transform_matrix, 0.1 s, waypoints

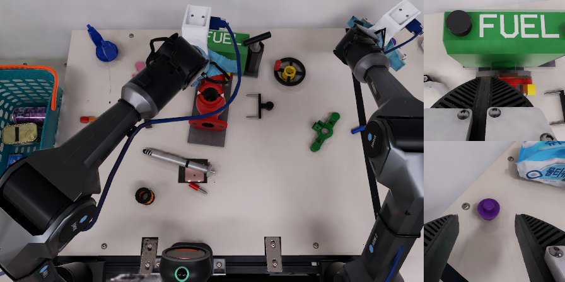R 563 -455 53, 46 -65 -60, -81 -59 1, 59. L 465 11 118, 52 -10 -85, -15 -99 2, 0. Camera 106 -15 709, 28 1 -96, 0 -100 -1
right matrix: 0.359 -0.810 0.464 0.563 -0.481 -0.587 -0.652 -0.455 0.800 0.011 -0.600 0.053; gripper: 0.059
left matrix: 0.839 -0.147 0.523 0.465 -0.112 -0.989 -0.097 0.011 0.532 0.023 -0.847 0.118; gripper: 0.000

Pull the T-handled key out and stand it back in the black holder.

right matrix: 0.350 -0.815 0.461 0.562 -0.484 -0.579 -0.656 -0.455 0.802 0.006 -0.598 0.053; gripper: 0.058
left matrix: 0.841 -0.140 0.522 0.468 -0.110 -0.990 -0.089 0.015 0.529 0.018 -0.848 0.110
